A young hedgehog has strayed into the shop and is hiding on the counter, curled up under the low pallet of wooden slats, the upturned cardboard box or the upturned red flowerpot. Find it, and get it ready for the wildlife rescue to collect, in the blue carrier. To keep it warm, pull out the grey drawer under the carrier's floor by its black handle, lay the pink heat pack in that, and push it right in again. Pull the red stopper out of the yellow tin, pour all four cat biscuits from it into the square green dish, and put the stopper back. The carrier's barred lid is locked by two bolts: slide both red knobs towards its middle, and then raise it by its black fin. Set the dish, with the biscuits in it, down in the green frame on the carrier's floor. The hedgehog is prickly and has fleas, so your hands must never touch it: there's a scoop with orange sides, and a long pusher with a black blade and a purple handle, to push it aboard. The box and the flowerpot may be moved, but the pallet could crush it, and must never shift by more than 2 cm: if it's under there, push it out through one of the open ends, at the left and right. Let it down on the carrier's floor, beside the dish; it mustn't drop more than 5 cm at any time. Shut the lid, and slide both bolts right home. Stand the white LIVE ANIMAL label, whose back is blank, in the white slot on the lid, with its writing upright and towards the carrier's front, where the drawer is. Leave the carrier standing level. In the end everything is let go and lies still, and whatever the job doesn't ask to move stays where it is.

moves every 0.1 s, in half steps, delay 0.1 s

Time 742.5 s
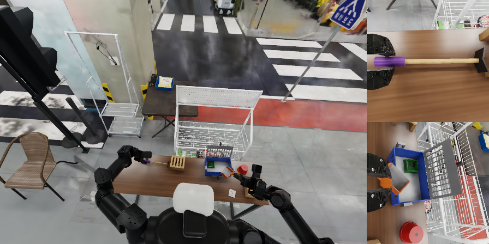C550 R601757357482575564597524499017e645698241 L431810401524595517488520403020e405709313

R403500558500468500490 L500500510
R403500558500468500490 L497498503
R405500558500468500490
R405500558500468500490
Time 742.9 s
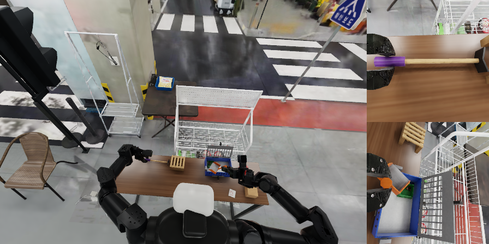C550 R580757368467575557594524522017e648690265 L431810403524595517489521403020e407711315

R407500559500468500490
R407502559500468500490
R408504561500468498490
R411518558501470498490
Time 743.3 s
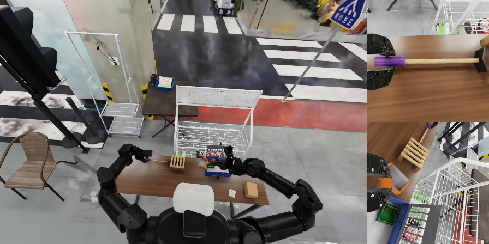C550 R559757380454575547586525544017e643682290 L431810403524595517489520403020e407711315

R413532560502470500490
R435568544500478500490
R455590535500486500490
R477608516498492499490
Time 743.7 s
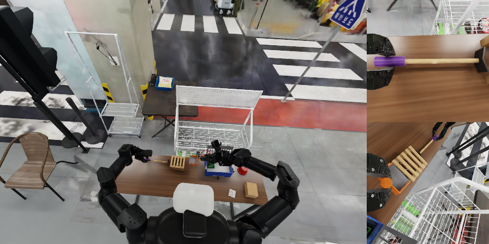C550 R542769391445575538575524561017e631681311 L431810403524595517489520403020e407711315

R486610510498494499490
R493584504
R497562503
R499528504
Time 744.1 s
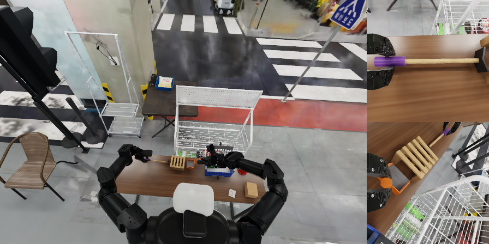C550 R539785392445575536574524563017e625688317 L431810403524595517489520403020e407711315

R500510500
hold
hold
R490510502500498498490 L512504499
R481520505501498494490 L525508500500498502490
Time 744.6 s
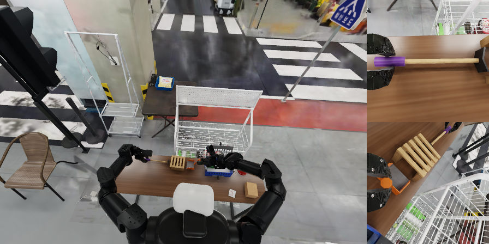C550 R539788392445576536574524563017e623690319 L431810403524596517489520403020e407711315

R476524504500500492490 L537506499
R478524501498500492490 L544504494
R488514501 L541504492
R497502503 L541504492
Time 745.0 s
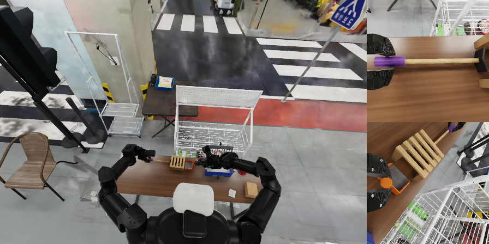C550 R535792392449578535574520564017e620691322 L438810403523596518490521403020e408711315

R504502501 L541504492
L541504492
L541504492
L541502492
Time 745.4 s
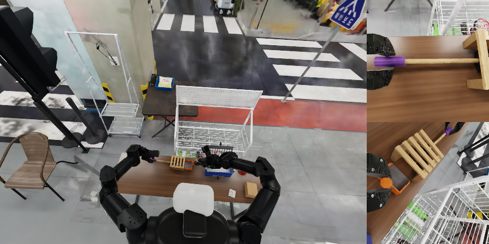C550 R535792393449578535574520564017e619691322 L445811403523596518490521403020e408711316

L543502492
L543502492
L543502492
L541502492
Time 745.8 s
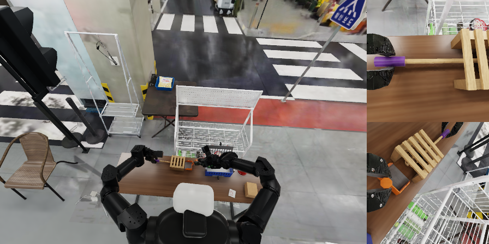C550 R535792393449578535574520564017e619691322 L452811402523596518490521403020e410712317

L543502492
L541504492
L541504492e513516503
L541502492e513516503
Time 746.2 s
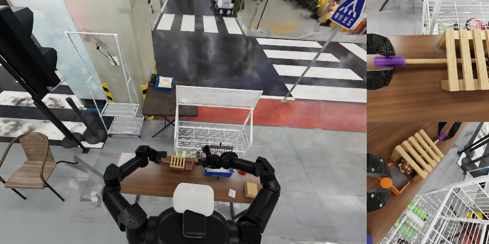C550 R535792393449578535574520564017e619691322 L460811401523596518489521403020e411713318

L529504491
L525504492
L521504493
L527502494
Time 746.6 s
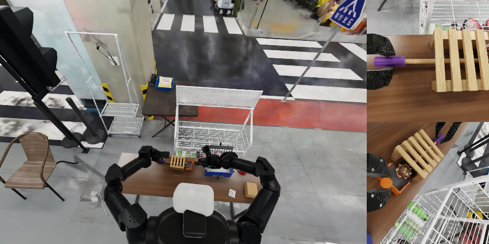C550 R535792393449578535574520564017e619691322 L466811400523596518490521403020e413714319

L517502494
L513504495
L516504496
L519504495
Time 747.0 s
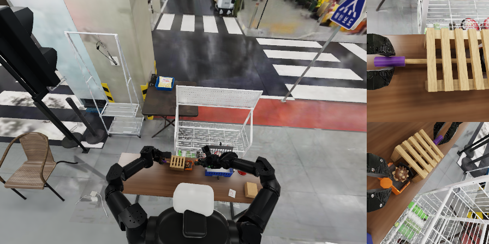C550 R535792393449578535574520564017e619691322 L469810400523596518490521403020e414715320

L519504493
L513504495
L509504496
L503504495
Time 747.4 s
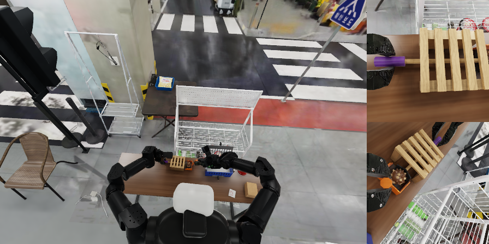C550 R535792393449578535575520564017e619691322 L471810400523596518489521403020e415715320

L501504496
L501504496
L501504496
L501502496
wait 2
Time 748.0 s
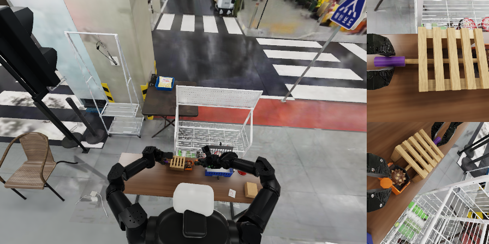C550 R535792393449578535575520564017e619691322 L471811399524596518489521403020e415715320

hold
R506500499501500506490 L498496500
R514502499501500512490 L496490501
R516502498502502516490 L478490503
R514500499502500516490 L461492507
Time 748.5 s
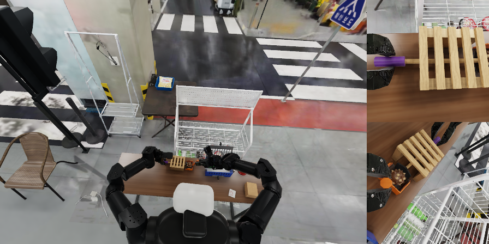C550 R537793392445576536574524563017e622693320 L471810399524596517489521403020e414715319

R514488499502500516490 L437496511
R515480501502500516490 L425496512
R507476503503500514490 L439496510
R507464503503500512490 L439496510
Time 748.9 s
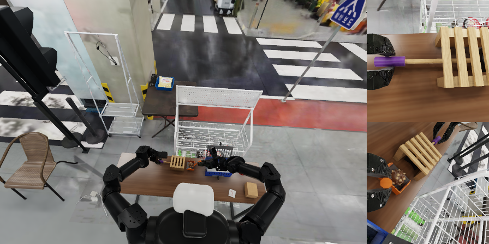C550 R542793392439570536572530563017e626695316 L459810400524596517489521403020e411713317

R511452502503498514490 L435494511
R510452506505498511490 L435496511
R508448506504498509490 L439496510
R507440504504498507490 L435496511
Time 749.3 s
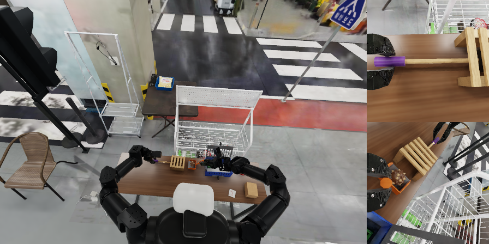C550 R546787391435567536570534563017e631693312 L448810401524596517489520403020e408712315

R506444509503500505490 L435496511
R508436506503498505490 L436496507
R513424503503496505490 L435494503
R513428509 L437494505
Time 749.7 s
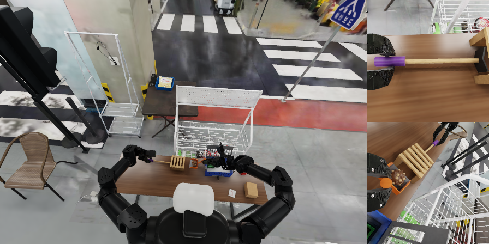C550 R550779390434566536569535563017e634690308 L437810402524595517488521403020e406711313

R512434507 L463494474e477500471
R517436502 L483492445e456494447
R522432507 L487496429
R524438505 L495496429
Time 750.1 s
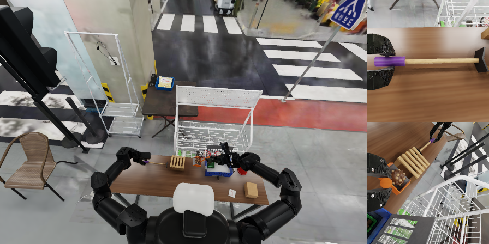C550 R556769390433565536569535564017e637686303 L429809395523596518490521403020e400710306

R530446503 L499494426
R536450504502496501490 L502494423
R520460506 L502498448
R527466508 L520500454
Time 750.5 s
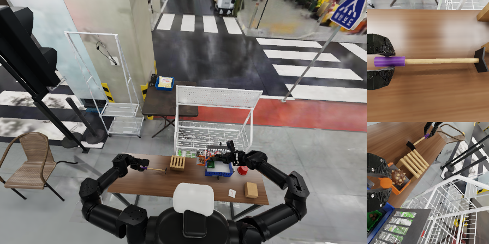C550 R563762389433565535568535564017e640683298 L428808381523596518490521403020e393705296

R537472501 L537498448
R550470504 L548500435
R528476504 L533500457
R528480504503498503490 L543500471498500499490
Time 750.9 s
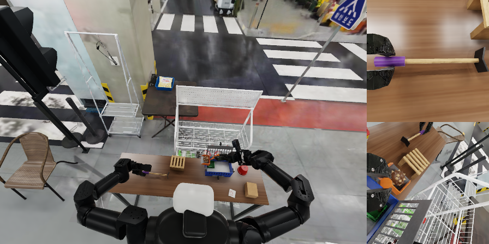C550 R571759389433565535568535564017e642683294 L434808372523596518490521403020e390703291

R537484501503496503490 L557500478500496498490
R552486504 L578500473
R532486503 L555502481
R530486503502498501490 L556502485499500496490
